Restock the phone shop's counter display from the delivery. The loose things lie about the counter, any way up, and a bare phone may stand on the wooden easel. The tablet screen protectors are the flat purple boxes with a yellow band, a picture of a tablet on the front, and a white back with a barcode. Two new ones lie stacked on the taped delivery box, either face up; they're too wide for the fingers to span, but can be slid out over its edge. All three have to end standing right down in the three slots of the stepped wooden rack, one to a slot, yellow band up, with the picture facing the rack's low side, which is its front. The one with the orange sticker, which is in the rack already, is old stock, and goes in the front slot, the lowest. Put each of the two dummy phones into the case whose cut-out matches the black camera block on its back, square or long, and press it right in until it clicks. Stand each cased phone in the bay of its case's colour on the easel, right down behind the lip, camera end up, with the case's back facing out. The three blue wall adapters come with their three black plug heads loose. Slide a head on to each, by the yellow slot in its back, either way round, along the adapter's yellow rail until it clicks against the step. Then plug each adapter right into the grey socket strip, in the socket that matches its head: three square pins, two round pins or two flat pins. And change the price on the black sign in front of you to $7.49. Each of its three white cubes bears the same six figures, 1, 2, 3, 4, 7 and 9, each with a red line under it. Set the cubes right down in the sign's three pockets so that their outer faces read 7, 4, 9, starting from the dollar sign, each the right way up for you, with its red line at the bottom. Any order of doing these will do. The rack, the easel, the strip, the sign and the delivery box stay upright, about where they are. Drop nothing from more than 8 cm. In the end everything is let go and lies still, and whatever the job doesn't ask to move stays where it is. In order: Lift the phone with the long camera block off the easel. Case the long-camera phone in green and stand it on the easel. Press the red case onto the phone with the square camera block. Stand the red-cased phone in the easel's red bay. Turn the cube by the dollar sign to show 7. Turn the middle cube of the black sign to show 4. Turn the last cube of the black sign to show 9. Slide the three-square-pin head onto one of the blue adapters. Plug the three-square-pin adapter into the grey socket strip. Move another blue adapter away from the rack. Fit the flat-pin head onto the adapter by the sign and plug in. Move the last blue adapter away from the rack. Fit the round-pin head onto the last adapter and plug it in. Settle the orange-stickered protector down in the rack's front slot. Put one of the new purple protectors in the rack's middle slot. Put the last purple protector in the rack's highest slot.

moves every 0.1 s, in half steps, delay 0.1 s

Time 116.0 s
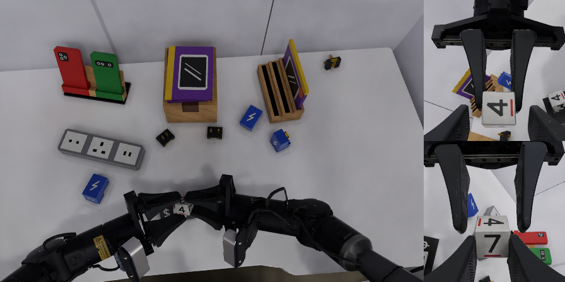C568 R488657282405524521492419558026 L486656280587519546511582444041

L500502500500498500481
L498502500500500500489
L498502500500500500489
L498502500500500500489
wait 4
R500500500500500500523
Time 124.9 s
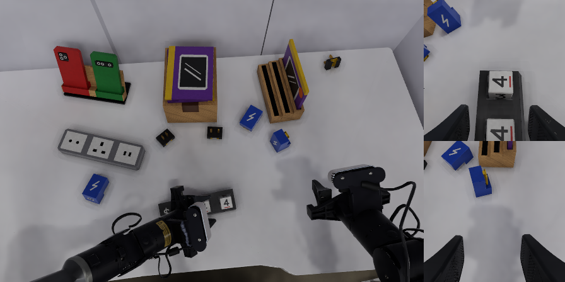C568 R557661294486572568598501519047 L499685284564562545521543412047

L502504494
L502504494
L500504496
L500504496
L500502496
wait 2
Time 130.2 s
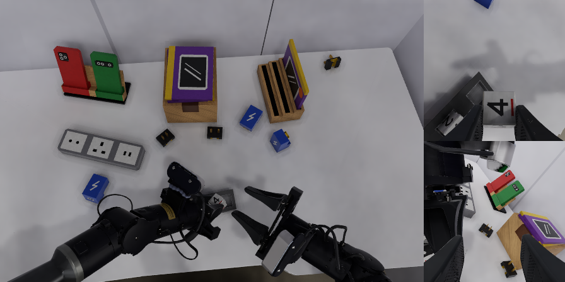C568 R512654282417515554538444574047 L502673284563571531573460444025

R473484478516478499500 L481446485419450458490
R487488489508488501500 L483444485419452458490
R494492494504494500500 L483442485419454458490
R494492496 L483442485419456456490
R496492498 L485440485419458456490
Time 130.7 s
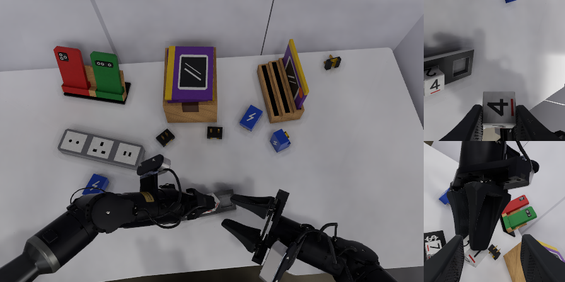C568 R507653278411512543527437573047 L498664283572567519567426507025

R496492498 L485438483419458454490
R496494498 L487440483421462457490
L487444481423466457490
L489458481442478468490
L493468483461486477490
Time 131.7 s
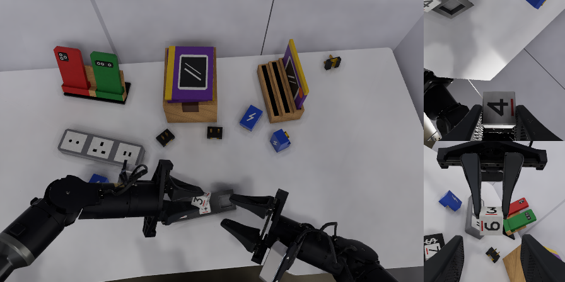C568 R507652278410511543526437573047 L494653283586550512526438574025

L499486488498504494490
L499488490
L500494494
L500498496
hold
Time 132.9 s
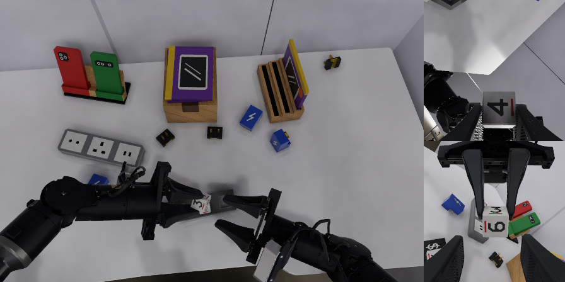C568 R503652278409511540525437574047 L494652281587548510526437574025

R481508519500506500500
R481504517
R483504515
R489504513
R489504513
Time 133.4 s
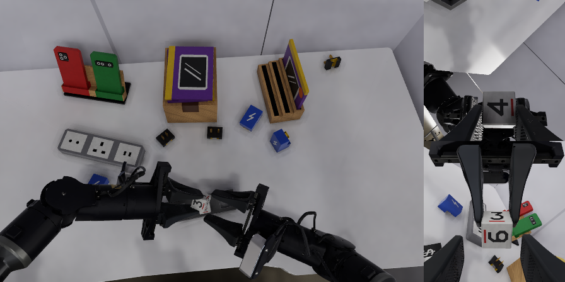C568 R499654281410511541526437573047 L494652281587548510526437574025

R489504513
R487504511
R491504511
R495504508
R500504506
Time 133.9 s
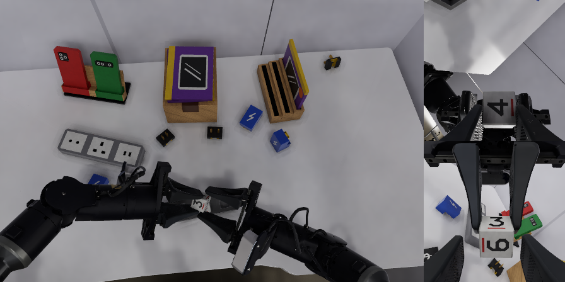C568 R496654282410511542526437573047 L494652281587548510526437574025

R502502504
R502502504
R502502504498502498467
R502502504500502500467
R502500502500502500480
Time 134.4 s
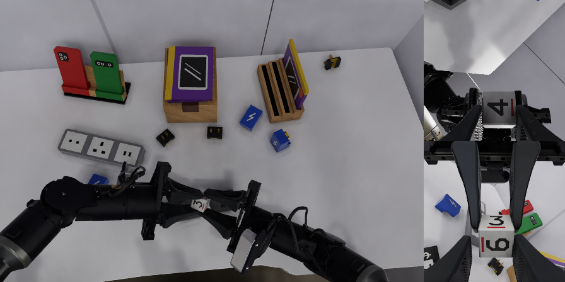C568 R496654283410512542527437573030 L494652281587548510526438574025

R500502500500500500489
R502502500498500500489
R502502500498500500489
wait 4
L500498502500500500523
L500498502500500500523
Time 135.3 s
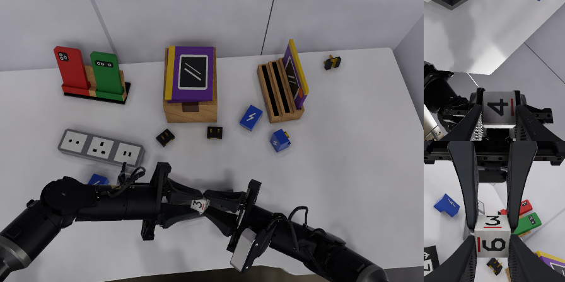C568 R496654283410512543527438573026 L494652281587548510526438574029

L492494501500500500515
L484492499
R502504500502502494490 L454486495506502506500
R502508502503504490490 L426482493513502513500
R506526506498510472490 L400500493532506532500
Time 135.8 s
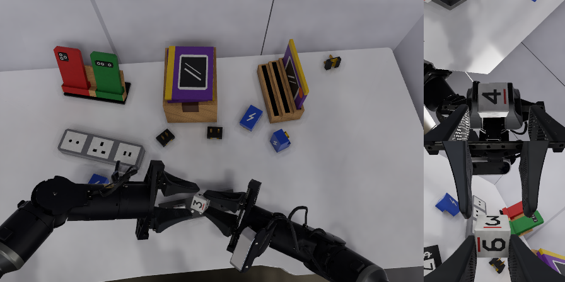C568 R496655283411514543526439575026 L490649282587548511525436573048

R511536509495514458490 L386520496547508549500
R517544513492518443490 L378536502560512564500
R523550516488522435490 L371546505565512573500
R521540513490518447490 L367548507563514576500
R517530509491514461490 L365546509563514578500
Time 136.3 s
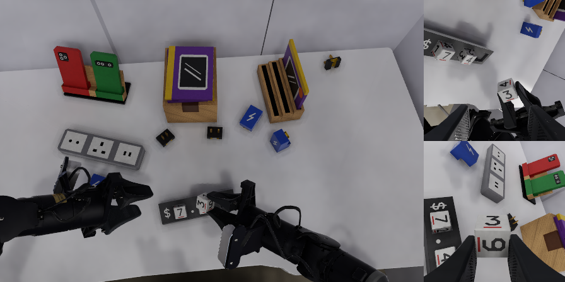C568 R499666285427546549511436576026 L467651281568568527553429546048

R516524503492510463490 L363540513561514580500
R518528501489510457490 L363536515561516582500
R530544498482516439490 L363532517556516584500
R540556495477518422490 L363528517554516586500
R545560493475518418490 L369522517548514585500
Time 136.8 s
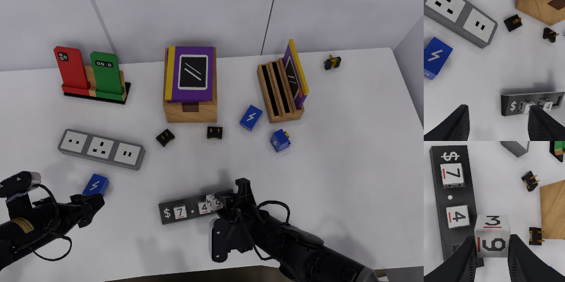C568 R504673286453572551497441581026 L440658282532579553589456512048

R547560493475518422490 L373518515546514585500
R532552500484512445490 L405512514534510564500
R518546507490508467490 L437506510523508546500
R503532508495502486490 L467500508512506525500
R497518508 L484500505507504515500
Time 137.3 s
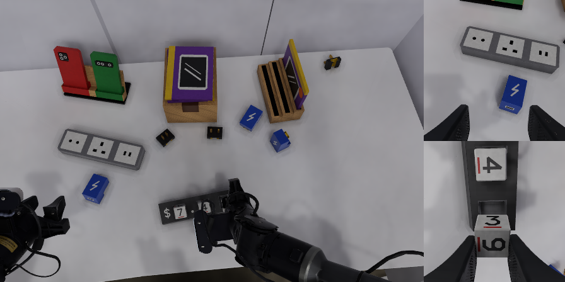C568 R511685286493590543485457589026 L421661284503572569600496499048

R496506506 L490500505503502508500
R494500506 L494502504
R494498506 L494502504
R494496506 L494502504
R494496504 L496502504
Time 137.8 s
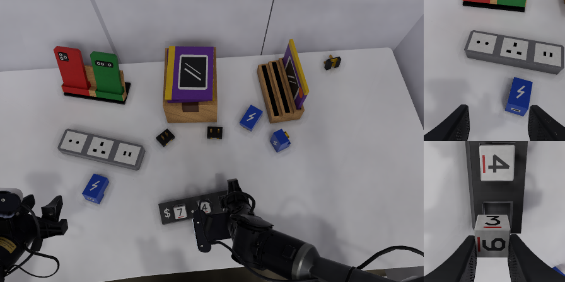C568 R512687287495591542484458589026 L420661284502571571600500498048

R494496504
R494496504
R496498504
hold
hold
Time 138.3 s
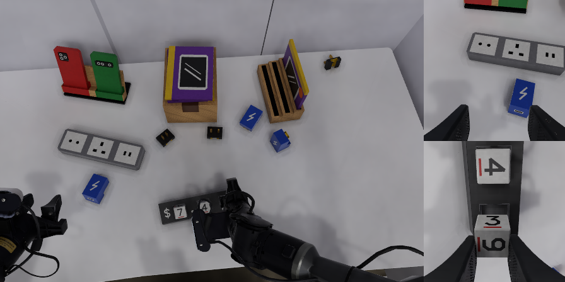C568 R511687287494590542484457589026 L420661284501570571600501497048

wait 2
R500504502
R498510506500498498490
R497514508
R497516508
R497514508
R500512506
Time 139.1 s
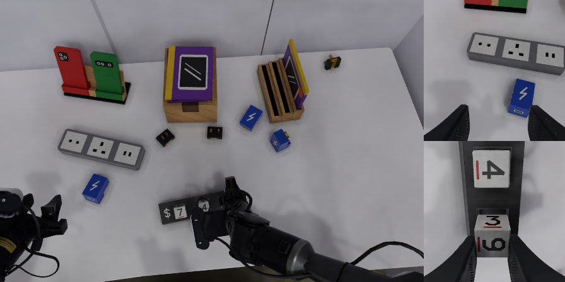C568 R510689289494590542483457589026 L420661284501570571600501497048

R502508502
R502506498
R504506498
R504506496
R504504496
R504504496
R504504496
R504504496
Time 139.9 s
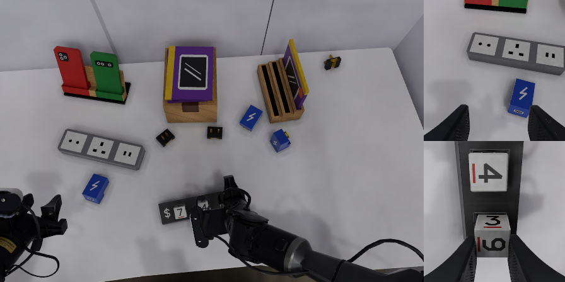C568 R510690289493590543482457588026 L420661284501570571600501498048

R502502498
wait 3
R500504502
R500508502
R500512504
R500514506
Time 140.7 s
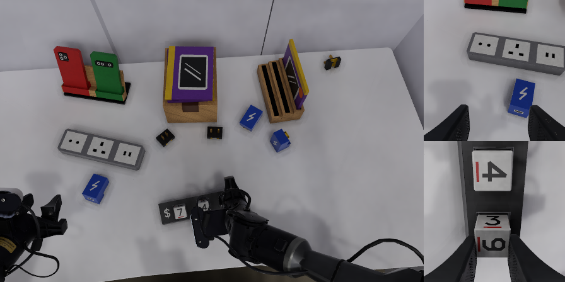C568 R510691289494590542483457589026 L420661284501570571600501498048

R499514508
R499514508
R500510506
R500506502
R500504502
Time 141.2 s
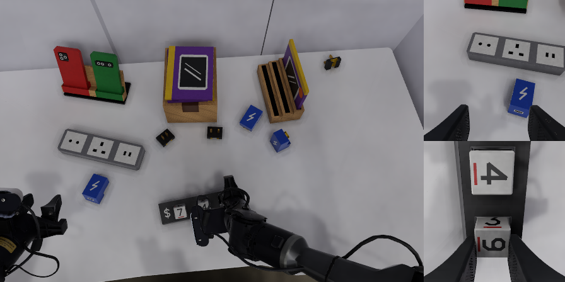C568 R510693290494590542483457589026 L420661284501570571600501498048

R500500500
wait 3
R500500500500500500523 L504508500496504502500
R500500500500500500523 L508514503490506501500
R500490496500500500515 L521540511472516504510
R501482490 L535564520455526509510
R507452488500504502500 L544584525443534510505
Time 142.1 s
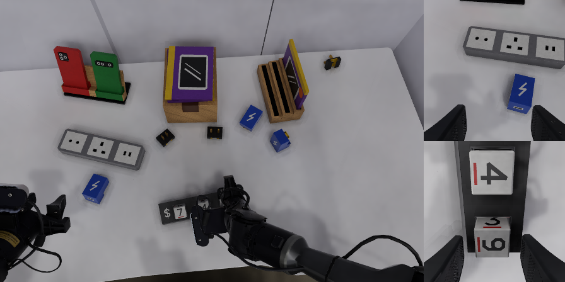C568 R510693290494590542483457589047 L421664286502576565600503493055

R509422491500508506500 L550592527439540510500
R520402527501524516513 L544586525451534507500
R528398562502538524513 L537576523466526504500
R542402593502550528507 L525548514482516501500
R549406606502552532500 L517528509492508499500
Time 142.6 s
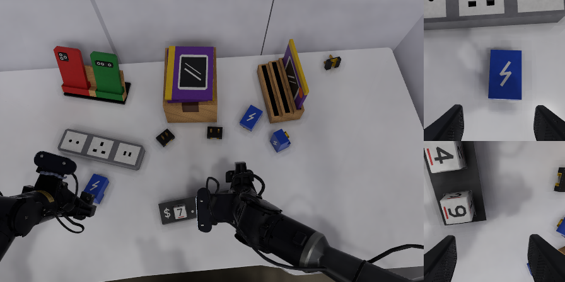C568 R514679296493589544500455590059 L427682291507594534596503472057

R557412610502552532500 L512510507
R563416610504550532500 L510502505
R569424611502548530500 L510500503
R573436611502548530500 L508500501
R581448612500546528500 L508500501
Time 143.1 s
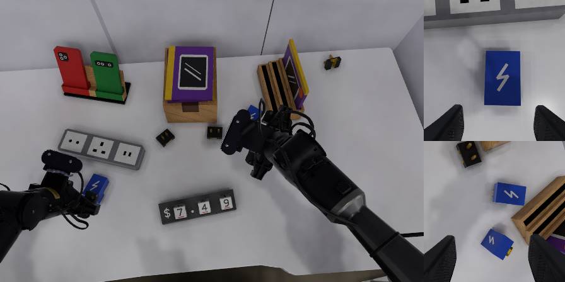C568 R527661321492586551544457579060 L428685292508594532596502470057

R585456612500544528500 L508500501
R591468612500540528500 L508500501
R595478611500538528500 L506500502
R599494609500534528500
R601506605500532528500
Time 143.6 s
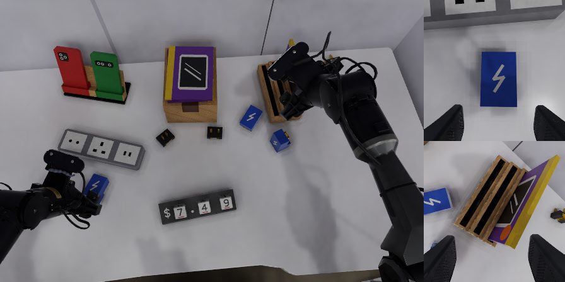C568 R547655346494584554575468558060 L429685292509594532595502469057

R603522601498530526500
R604534597498528526500
R600554589496524526500
R599568583496522526500
R591584572494518526500
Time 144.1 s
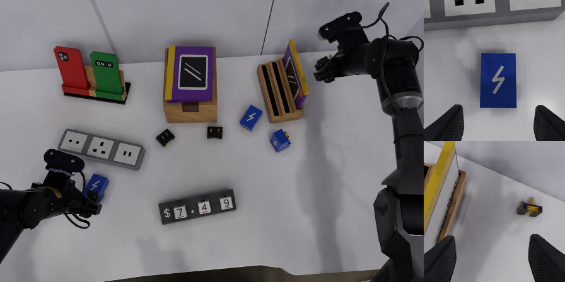C568 R571665367492584554591484539060 L429685292509594532595502469057

R586594566494516526500
R562590556497512520500
R543582551499508516500
R514550537501502510500
R494518528506500506500
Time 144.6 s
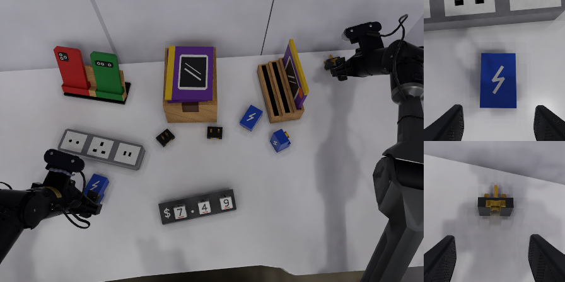C568 R587687379487586550596499528060 L429685292509594532595502469057

R491494517506498502500
R491482513508498503500
R491478511508498503500
R489482507506498502500
R491482507506498500500
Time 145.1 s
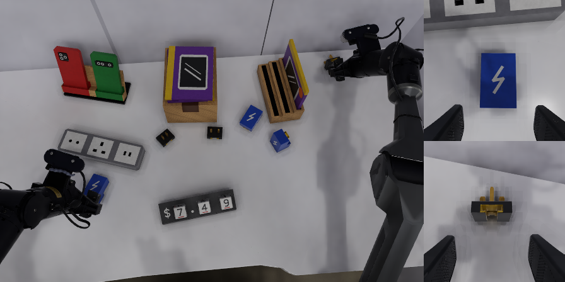C568 R587690381486586550596500527060 L429685292509594532595502469057

R491482507506498500500
R491484507
R496486504
R498488504
R498490502
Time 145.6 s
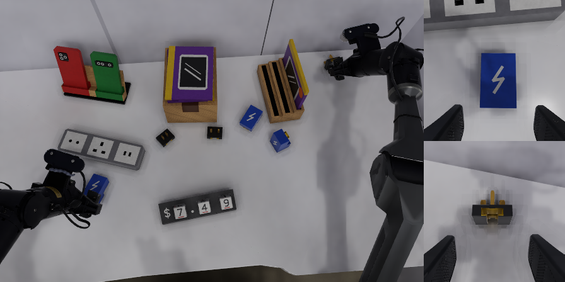C568 R587690381485585551596501527060 L429685292509594532595502469057

R498490502
R498494500
hold
hold
hold
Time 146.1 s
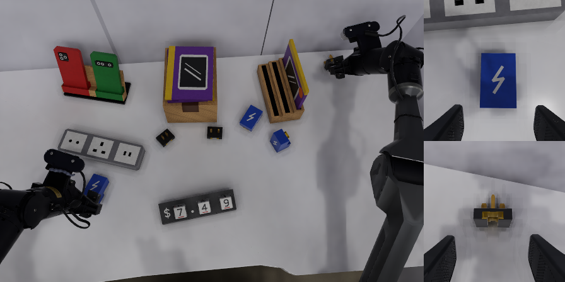C568 R587688382485584552596500528060 L429685292509594532595502469057

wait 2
R497518508 L502516504
R495530516 L503530510
R497530516 L503530510
R497538516496502500500 L501530508
R499538514 L502528506
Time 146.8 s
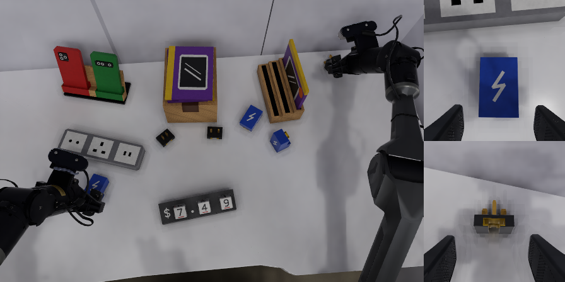C568 R586690384485584553596499528060 L430688293509595531595501469057

R499536512 L502526506
R499534508 L502524504
R502528506 L502518502
R504528506 L502518502
R504528506 L502520502
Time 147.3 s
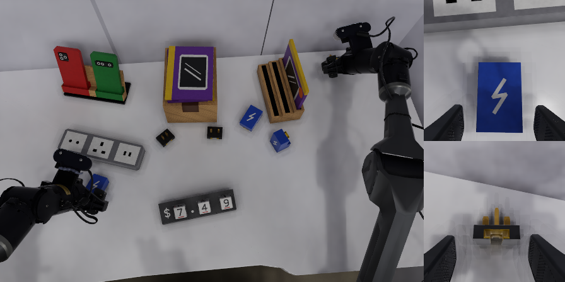C568 R584694386485584553596500528060 L430692295509595531595501470057

R502530506 L502522504
R502528504494502500500 L502518502
R502524500494502500500 L502510500
R504520496494502500500 L500506498
R504518494494502500500 L500504496
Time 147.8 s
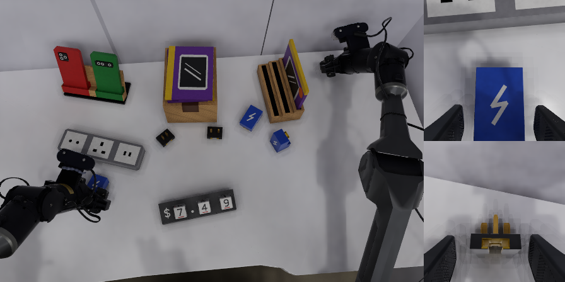C568 R584696388485583553596500528060 L430695296509595532595501469057

R504518494 L498506496
R504518494494502500467 L498506496500500500467
R502516494496500500466 L500504498500500500467
R502510496498500500480 L500502500500500500481
R502508498498500500489 L500500500500500500489
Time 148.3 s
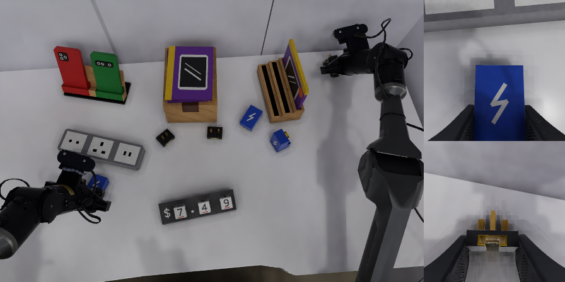C568 R584697387485584552596500527039 L431695295509595531595501469036

R500506498498500500489 L500500500500500500489
R500506498498500500489 L500500500500500500489
R500506498
R500506498
R500506498
R500504498
R500504498
R500504498
R500504498
R500504498
R500504498
hold
R500504500
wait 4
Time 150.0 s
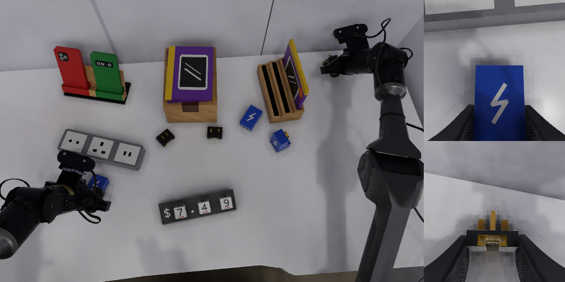C568 R584697387485584552596500527039 L431695295509595531595501469036

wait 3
R500496498 L500492498
R500488498 L500484498
R492456493500502504490 L508460499504508500490
R487424489500506506490 L516434499506516500490
R466386474501514516490 L544412505520540503490
R448354462504522524490 L568400509530558506490
R427334453506526532490 L586398510540572509490
R413334446505528538490 L592396510545578509490
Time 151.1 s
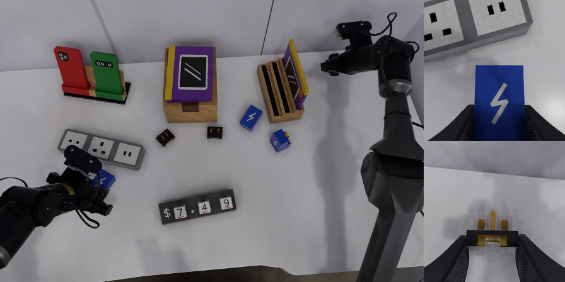C568 R580687381482587546598510518039 L438684296515592537585507448036

R402350437503530542490 L594396506549578509490
R396364431501530544490 L596394506551578509490
R391380424497530546490 L592396506551574509490
R387388422497530546490 L588398506551568509490
R385400418493528548490 L564420504540550507490
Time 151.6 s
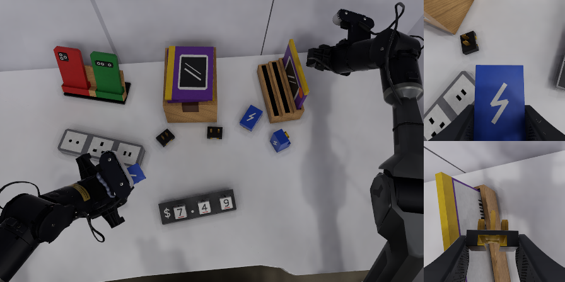C568 R560666366470584545593536495039 L457667296534580549544533416036

R383408416491528549490 L542438505528532502490
R382420414489528549490 L520458503516514499490
R382428414485528549490 L510468505510506497490
R382438412481528549490 L506472504508500497490
R382444412479528549490 L504472504508500497490
